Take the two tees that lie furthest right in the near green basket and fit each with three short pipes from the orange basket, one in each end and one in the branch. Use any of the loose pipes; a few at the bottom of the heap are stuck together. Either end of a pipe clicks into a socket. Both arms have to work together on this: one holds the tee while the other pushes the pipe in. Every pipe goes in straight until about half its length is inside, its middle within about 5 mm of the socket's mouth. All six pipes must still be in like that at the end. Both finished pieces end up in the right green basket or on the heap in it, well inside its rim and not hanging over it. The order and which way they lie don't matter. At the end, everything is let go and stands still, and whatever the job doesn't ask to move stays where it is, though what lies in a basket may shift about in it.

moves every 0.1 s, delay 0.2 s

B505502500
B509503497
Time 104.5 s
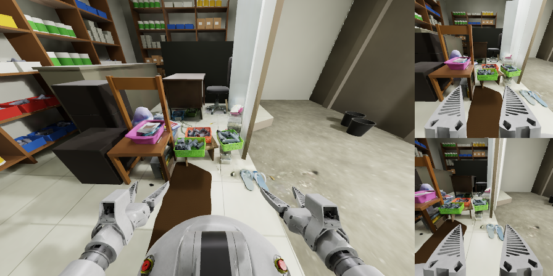C533 R571608329501537593600499499119e549556168 L443603332502532595600499498118e439557167 E500533

B514504495
B518506495
B520507494
B521507494
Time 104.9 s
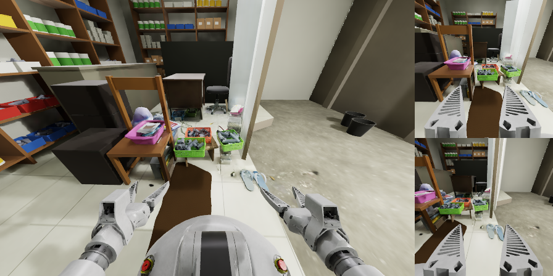C533 R571608329501537593600499499119e549556168 L443603333502532595600499498119e439557168 E500533

B521507494
B521507493
B520507493
B520507493
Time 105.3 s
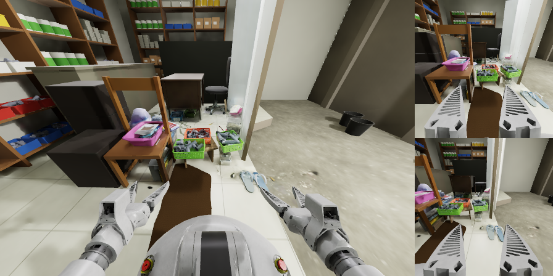C533 R575613328501537593600499499119e552561167 L447608332502532595600499498119e442561167 E500533

B520507494
B521507494
B521507494
B521508494
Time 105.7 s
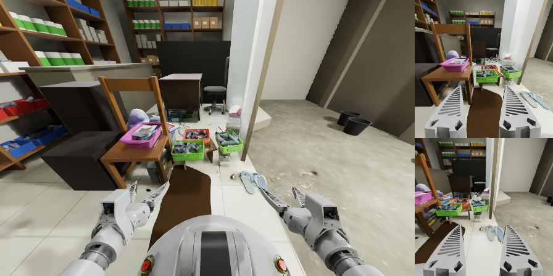C533 R571611328501537593600499499119e549560167 L443607331502532595600499499119e440560166 E500533

B521508493
B521508493
B520507494
B520507494
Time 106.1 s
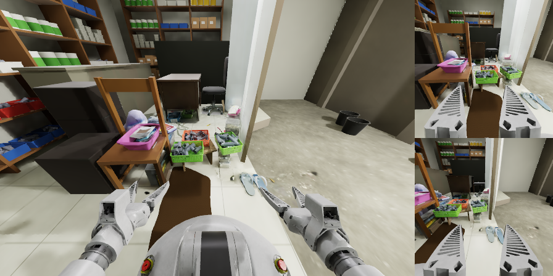C533 R571611325501537593600499499119e549560164 L443607329502532595600499498119e439560164 E500533

B520507494
B521507494
B521507493
B521507493
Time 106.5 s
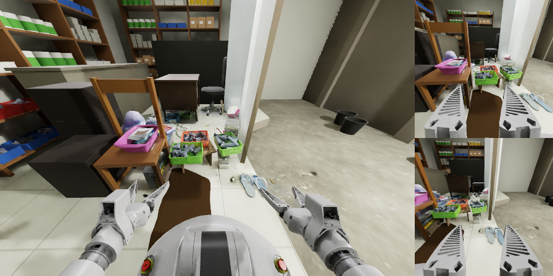C533 R574614327502537593600499498119e551563167 L446610331502532595600499498119e441563166 E500533

B521508494
B521508494
B520508494
B520507493
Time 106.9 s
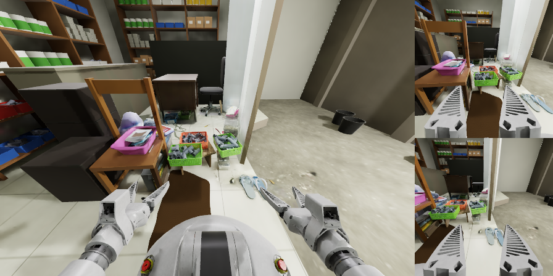C533 R576614328501537593600499500119e555563167 L448610331501532595600499499119e445563165 E500533

B520507493
B520507493
B521507494
B521507494
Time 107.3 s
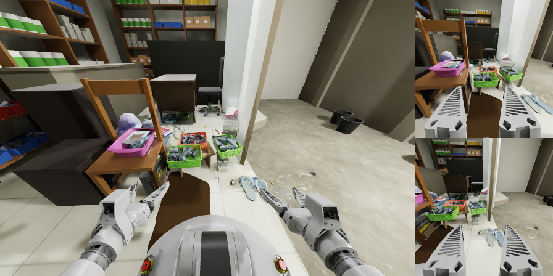C532 R573609328501537593600499499119e551558167 L445605331502532595600499499119e441558166 E500533

B521507494
B521507494
B521508493
B521508493
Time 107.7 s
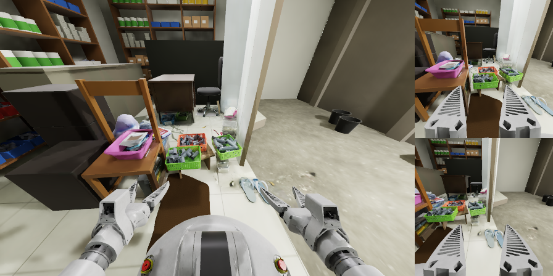C533 R571611325501537593600499499119e548559164 L443606329502532595600499498119e438559164 E500533

B520508493
B520508494
B520507494
B520507494
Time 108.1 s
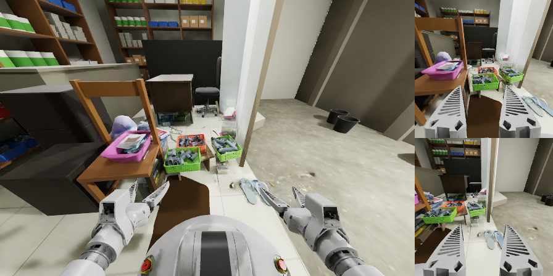C533 R569612323501537593600499499119e546560162 L441607327502532595600499498119e436560162 E500533

B521507494
B521507494
B521507493
B521507493
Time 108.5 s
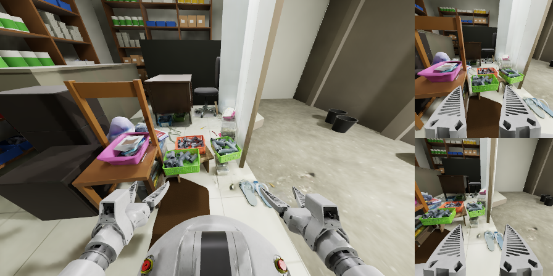C533 R572612326502537593600499498119e549560165 L444607330502532595600499498119e439560165 E500533

B520507493
B520508494
B520508494
B520508494
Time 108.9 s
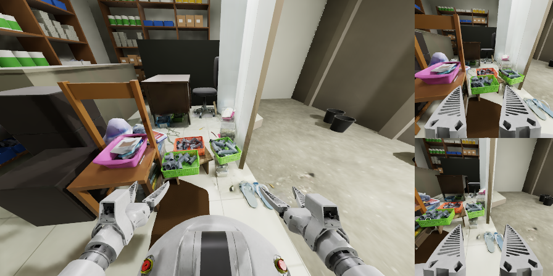C533 R567611324501537593600499500119e546560163 L440607326501532595600499499119e436560161 E500533

B521508494
B521507493
B521507493
B521507494
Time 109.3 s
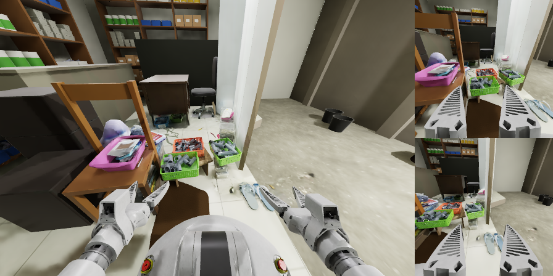C533 R577613328502537593600499498119e553561168 L449608333503532595600499497119e443561168 E500533

B521507494
B520507494
B520508493
B520508493
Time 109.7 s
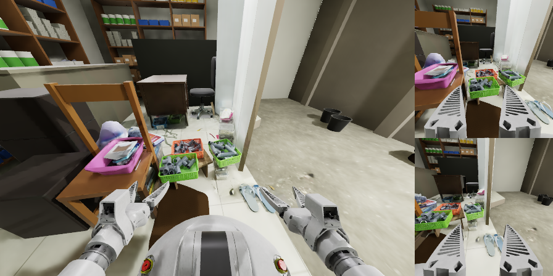C534 R566614325501537593600499499119e544563165 L438610329502532595600499499119e434563164 E500533

B520508494
B521507494
B521507494
B521507493
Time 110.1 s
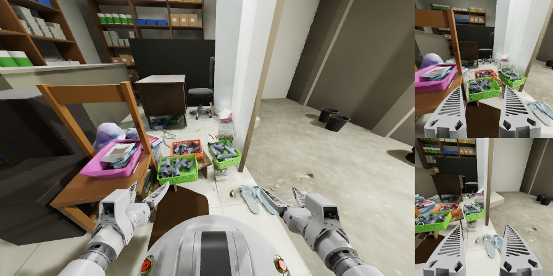C533 R573612325501537593600499499119e551560164 L445607328502532595600499499119e441561163 E500533

B521507493
B520508494
B520508494
B520508494
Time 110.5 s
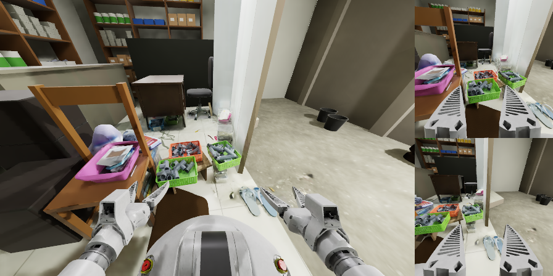C533 R571615329501537593600499499119e549563168 L444610333502532595600499498119e439563167 E500533

B520507493
B520507493
B520507494
B521507494
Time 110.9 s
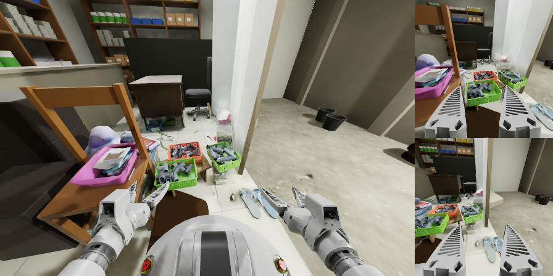C533 R575611329501537593600499499119e553560168 L447607332502532595600499498119e443560167 E500533

B521507494
B521508493
B521508493
B520508493
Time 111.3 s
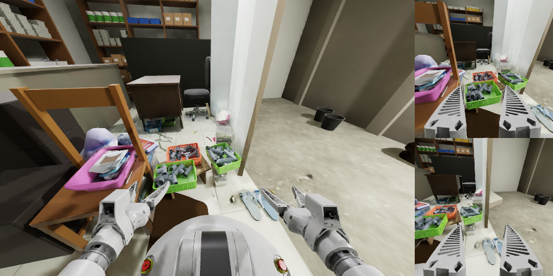C533 R570611324504537593600499496119e543559164 L442606331505532595600499496119e433560166 E500533

B520508494
B520507494
B520507494
B520507494
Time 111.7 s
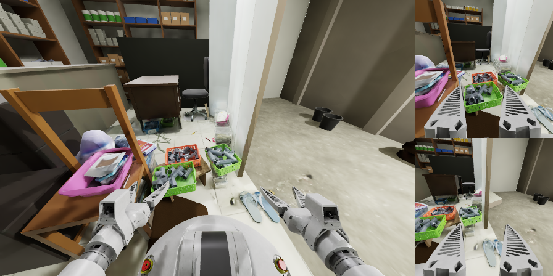C533 R573611327500537593600499500119e552560166 L445607329501532595600499499119e442560164 E500533

B520507494
B521507493
B521508493
B521508493
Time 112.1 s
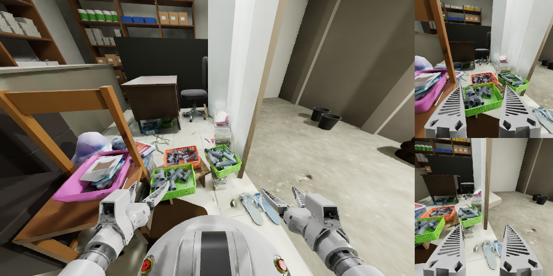C533 R572611327501537593600499500119e551560167 L444607330501532595600499499119e441560165 E500533

B521508494
B520508494
B520507494
B520507494
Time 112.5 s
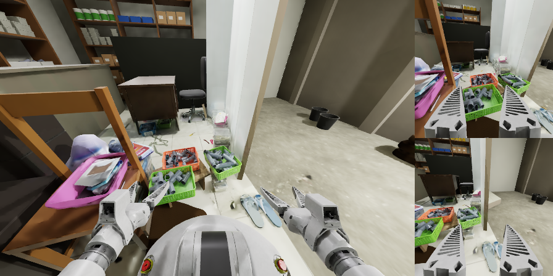C533 R569612324502537593600499499119e546560163 L441607328502532595600499498119e436560163 E500533

B520507494
B520507493
B520508493
B520508493
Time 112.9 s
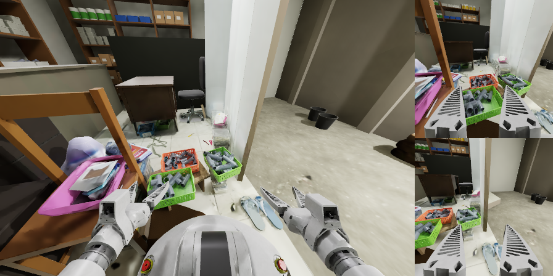C533 R573613322501537593600499499119e550562162 L445609326502532595600499498119e440562161 E500533

B520508494
B521507494
B521507494
B521507494
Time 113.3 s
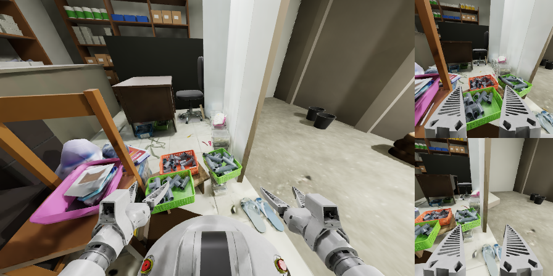C533 R572613327501537593600499499119e550561166 L444608330502532595600499499119e440561165 E500533

B521507494
B520507493
B520507493
B520508493
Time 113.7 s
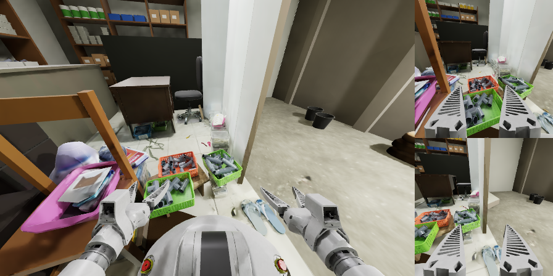C533 R571612326502537593600499498119e547561165 L443608330503532595600499498119e437561165 E500533

B520508494
B520508494
B516506496
B511504497
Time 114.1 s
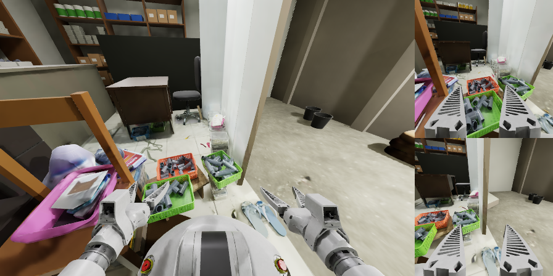C532 R572609327501537593600499499119e550558166 L444605330502532595600499499119e440558165 E500533

B506503498
hold
hold
hold
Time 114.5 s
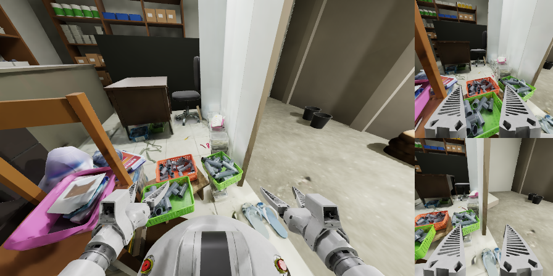C533 R572611322501537593600499499119e550559162 L444606326502532595600499499119e440560161 E500533

hold
B505504499
B509507499
B513509499
B516511499
B517512498
B517512498
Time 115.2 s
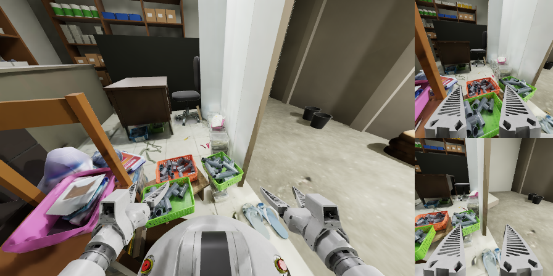C534 R572614325501537593600499499119e550562164 L445609328502532595600499499119e440563163 E500533

B513510499
B509507499
B505505499
hold
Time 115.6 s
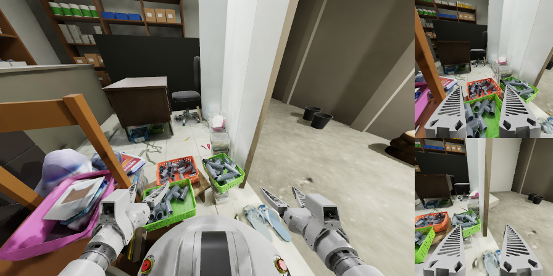C533 R573613327500537593600499500119e552561166 L445609329501532595600499499119e443562164 E500533

hold
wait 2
R488491499499497504500 L496506506499502500500
R475483499498494507500 L492512512498504501500
R474482498498494507500 L493514513498505501500
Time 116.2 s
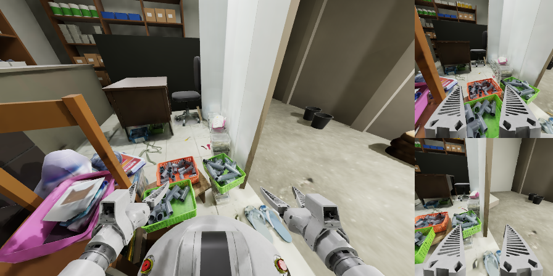C533 R569612328500538593600500500119e549561168 L442608332502532595600499498119e438562167 E500533

R473483498498494508500 L494514515498506501500
R469482498498492509500 L493517517497507501500
R468481499498491509500e530510500 L493517519496507501500
R467482501498491510500e570509500 L493517520496507502500
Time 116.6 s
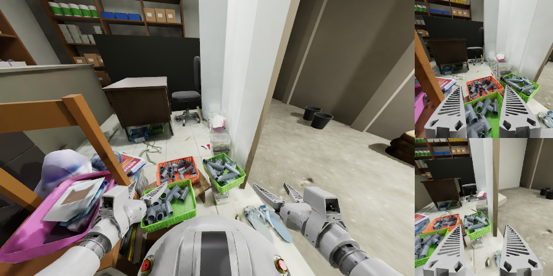C533 R558605328487540591599511509119e552560167 L438613337508535593600501491119e433570172 E500533

R462484501498489509500 L493518522496508502500
R463488500499488507500 L494516520496508502500
R464489501500488507500e527524517 L494515521495507502500
R464490503500488509500 L495516522494507503500
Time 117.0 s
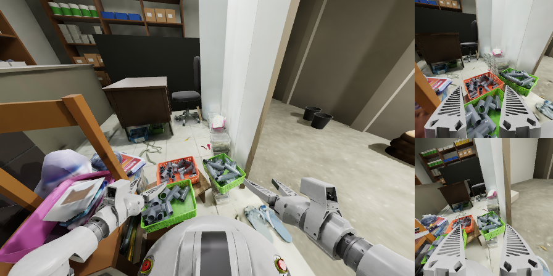C533 R546598328471539587595526520119e572564169 L435621344516541590598503481119e423579182 E500533

R469491503500489507500 L495514520494506503500
R469494505500489505500 L495513520494505503500
R465496506500488505500e531527533 L496514521494505503500
R465497507501488504500e533524536 L496514522494505504500
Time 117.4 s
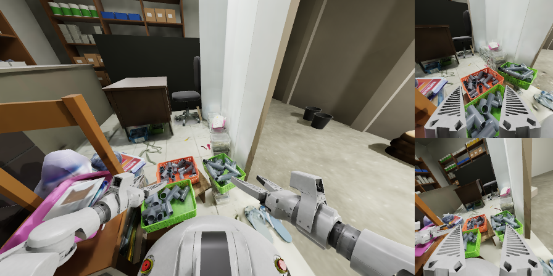C533 R532595328453536581587536534119e581574177 L433627351522549584596504473119e412585195 E500533

R464502507502488502500 L498513521493504503500
R464506508502488500500 L499512521492502503500
R465507509502489498500 L500511522492501504500
R478503507501493498500 L498505516495501503500
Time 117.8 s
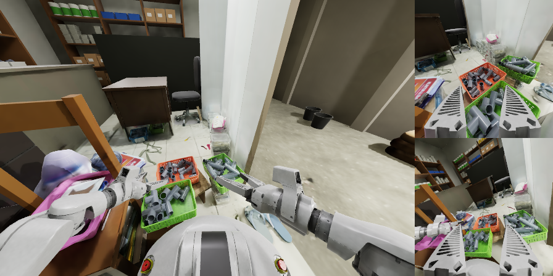C533 R517595330439533572578541548119e592584191 L431633359524558578594506467119e403588210 E500533

R480506508502494496500e518511534 L498503516496499502500
R473513509502492494500e519512543 L500508516493498502500
R470515512502491493500 L501508520492498503500e491500547
R483508511502494495500 L498502515496498502500e491497531
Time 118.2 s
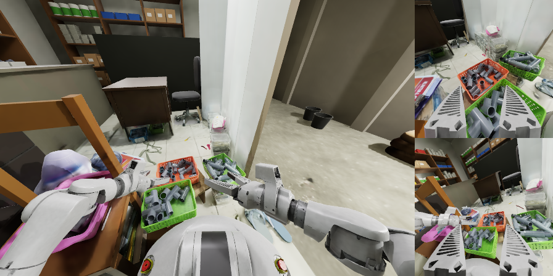C533 R506599332432534565573538557119e597591205 L432637365522565572594506466119e399590224 E500533

R484510511502496493500 L498501514496497502500
R477519510501495490500 L501507514493496502500
R475519514502494488500 L503505519493496502500
R487508514503496492500 L494502514495497503500
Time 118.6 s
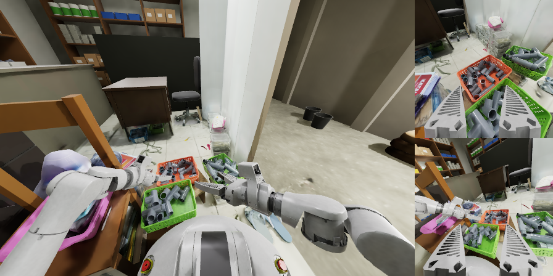C533 R496605334430540559571531563119e600596221 L433640370518572567595505468119e396589238 E500533

R488509514503497492500 L493501514495496503500e485477531
R481521512501496489500 L498503515494494502500
R480521517501496487500 L498501519494494502500
R481519519502497487500 L500498520495494501500e500485539
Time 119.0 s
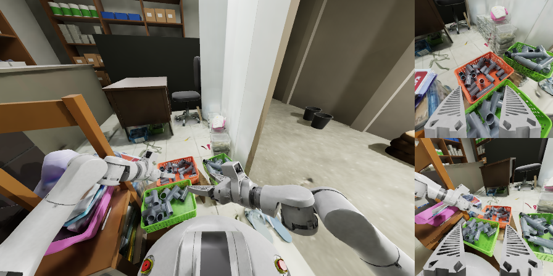C533 R488613337432549555570521568119e597601238 L435643374514578561596504472119e391582252 E500533

R480520518502497488500e479502552 L500498520495493501500
R481520517501498488500e481498549 L501497521495492501500
R485521521501499487500 L506498518495493500500e508490536
R483522520501498487500 L507498517495494500500e502481533
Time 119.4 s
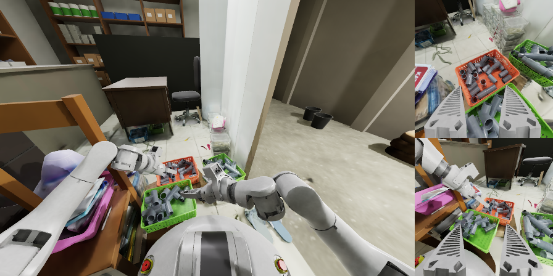C533 R480625341440561551569508572119e587605256 L436645380507583555598504481119e391578266 E500533

R480524516500498488500e470496536 L503496519496493500500
R487514511500499493500e489492528 L499493516498494500500
R491513515500500494500 L494490518499493500500e489455524
R488523514499500491500 L499494518497493500500
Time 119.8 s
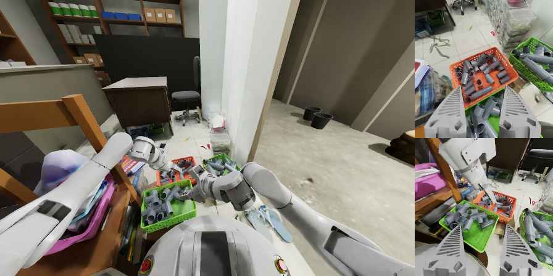C533 R474636346450571550568497573119e575604270 L441647384505588547599502487119e393570279 E500533

R484526512499499489500 L498488524498492500500
R487516509500499493500e488489525 L498486522500494500500e502465524
R490513509500500495500e499487525 L499485520500494500500e504469520
R496512515501501495500 L501488517499494499500
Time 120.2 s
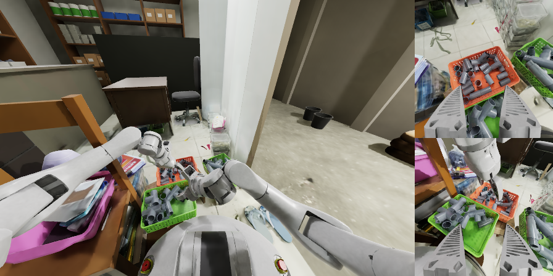C533 R469645349458577548566490574119e567602277 L443649387501591542600501494119e392556289 E500533

R496511512500501496500 L502489517500495499500
R494509508500500497500 L504493512500497499500
R495508506500500497500e498490516 L504496508499497500500e506486512
R495506505e502489517 L503497507e505485511
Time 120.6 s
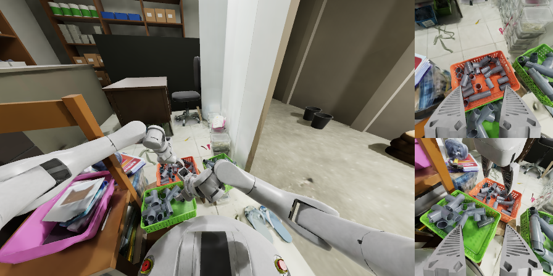C533 R467650352463580548566486574119e566599283 L443646391499592540600501500119e394548295 E500533

R499502510501501498500 L502491511501498499500
R500503507 L503493508
R497504503500500498500 L503498504499498499500
R497505502e500491512 L504500503e505486509
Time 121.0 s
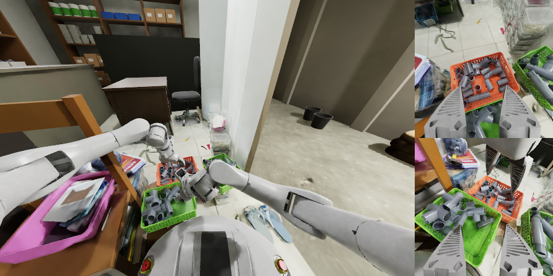C533 R465653354466581548566484574119e565596288 L445646393498592539600501502119e395544299 E500533

R497504503500500498500e502490514 L502499504e505483509
R501500508 L501490510
R501499505 L500492507
L500498501
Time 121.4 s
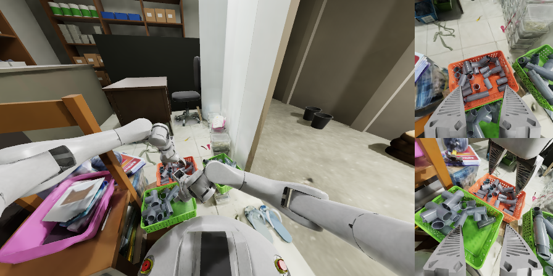C533 R464656354468582547565483574119e564594291 L446647394498593537600501503119e397541302 E500533

L500499501
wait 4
R496506498500499498460 L502509505501506501460
R492513496501499497460 L504518509503514502460
R488518495501499495467 L503520508504518504468
